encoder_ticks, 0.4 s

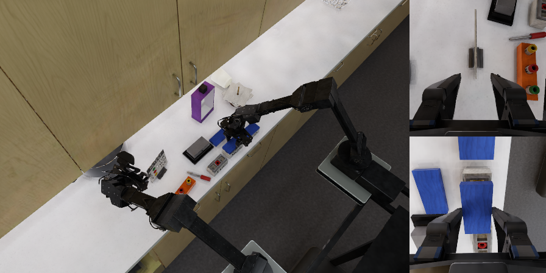R joints 25 38 6 0 46 114, 408 -99 67, -1 -1 -100, -100 -1 1, 43. L joints 14 53 -27 -47 75 107, 549 287 129, 10 -70 -71, -97 -24 9, 45. Camera 29 487 1264, 35 -37 -86, -71 -70 1
2336,2485,2111,2043,2568,3348,43,2209,2648,1735,1512,2899,3261,45

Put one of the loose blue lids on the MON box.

2329,2494,2109,2043,2570,3343,33,2209,2648,1735,1512,2899,3261,46
